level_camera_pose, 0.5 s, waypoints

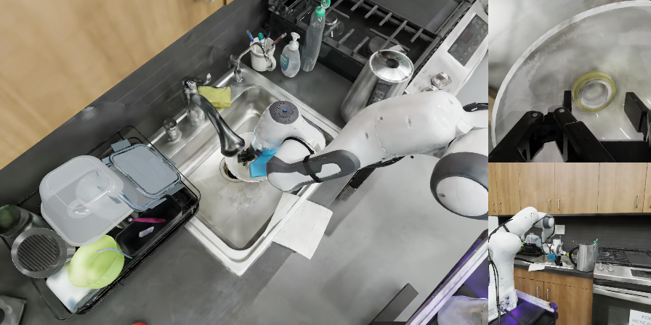R 35 942 476, -18 98 10, -97 -16 -18, 57. Camera 977, 1 89 45, 100 -1 0
R509736369482598510403484482057

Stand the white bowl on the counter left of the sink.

R515717370474597504405475482057
